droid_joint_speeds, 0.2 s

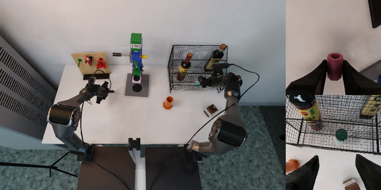R joints -24 86 -67 20 48 -41, 362 -384 220, 52 6 -85, 13 -99 1, 64. L joints -11 100 -51 -3 24 -77, 358 228 68, 36 -7 -93, 86 -37 36, 24. Camera -110 0 965, 46 -2 -89, 0 -100 2

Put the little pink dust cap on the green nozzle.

[0.00, 0.01, -0.01, 0.00, 0.00, 0.01, 0.35, -0.19, -0.13, 0.24, -0.07, -0.67, 0.40, 0.91]
